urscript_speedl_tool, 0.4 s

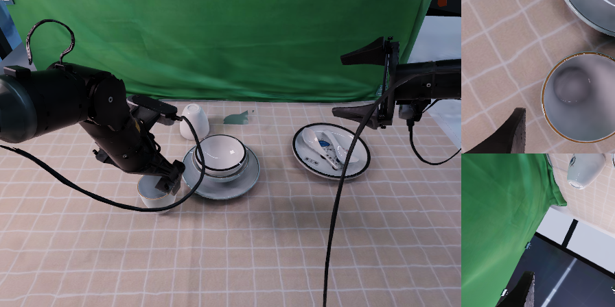R 212 282 434, -83 37 41, -21 47 -86, 98. L -129 404 319, 12 97 23, 89 0 -46, 97. Camera 518, 2 73 68, 100 -3 0

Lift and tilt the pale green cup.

speedl(in_tool([0.001, 0.045, 0.057, -0.09, -0.06, -0.06]), a=5) # right
rq_move(0) # right
speedl(in_tool([-0.005, 0.002, 0.070, -0.01, 0.01, 0.08]), a=5) # left
rq_move(1) # left
